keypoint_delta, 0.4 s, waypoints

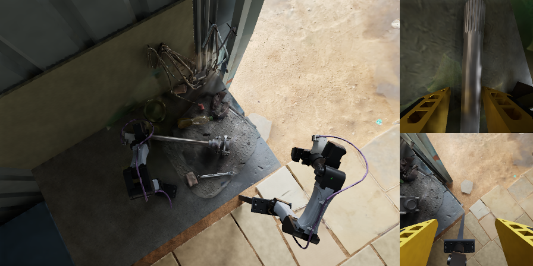R 467 1028 137, 8 88 46, 99 -2 -14, 93. L -325 1319 262, -26 91 32, 5 -32 95, 48. Camera 1340, 0 98 21, 100 0 0

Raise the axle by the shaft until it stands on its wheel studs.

L501501503507501501503500510
